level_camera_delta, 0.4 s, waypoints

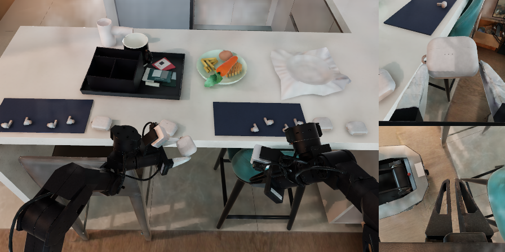R 181 670 336, -60 77 20, 32 0 95, 9. L -6 692 449, 88 25 40, 41 2 -91, 59. Camera 751, 2 79 61, 100 -2 0

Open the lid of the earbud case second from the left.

R513491505496502487501 L554511468502527489460
